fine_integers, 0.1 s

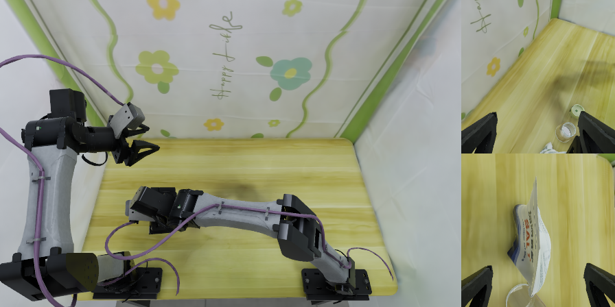R 180 227 146, 41 45 -80, 89 1 46, 75. L 279 220 362, 42 -74 -52, -86 -50 2, 66. Camera -128 24 908, 56 -2 -83, 0 -100 2
18041,22690,14644,19650,22208,9985,7482,27882,22031,36213,20611,-11681,11447,6622

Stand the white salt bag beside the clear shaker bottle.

17942,22907,14670,19644,22143,10065,7612,27883,22034,36218,20607,-11701,11438,6640
